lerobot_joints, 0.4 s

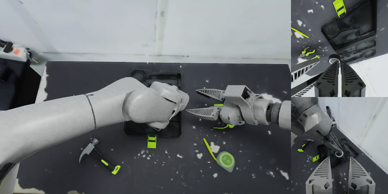R joints 24 -75 -112 -110 67 -21 25, 568 -116 160, 36 65 -67, 88 -48 1, 77. L joints -33 24 116 -94 43 -30 -38, 600 -49 138, 42 -25 -87, 50 87 0, 9. Camera 330 56 808, 37 1 -93, 1 -100 -1
{"right_j1.pos": 24.0, "right_j2.pos": -74.7, "right_j3.pos": -111.7, "right_j4.pos": -110.4, "right_j5.pos": 66.8, "right_j6.pos": -20.9, "right_j7.pos": 25.1, "right_grip.pos": 64, "left_j1.pos": -33.4, "left_j2.pos": 24.1, "left_j3.pos": 115.6, "left_j4.pos": -93.7, "left_j5.pos": 43.5, "left_j6.pos": -29.9, "left_j7.pos": -37.8, "left_grip.pos": 7}

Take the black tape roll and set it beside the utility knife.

{"right_j1.pos": 23.1, "right_j2.pos": -75.0, "right_j3.pos": -111.6, "right_j4.pos": -111.1, "right_j5.pos": 68.1, "right_j6.pos": -19.4, "right_j7.pos": 23.4, "right_grip.pos": 65, "left_j1.pos": -33.3, "left_j2.pos": 24.1, "left_j3.pos": 115.7, "left_j4.pos": -93.6, "left_j5.pos": 43.9, "left_j6.pos": -29.9, "left_j7.pos": -37.8, "left_grip.pos": 3}
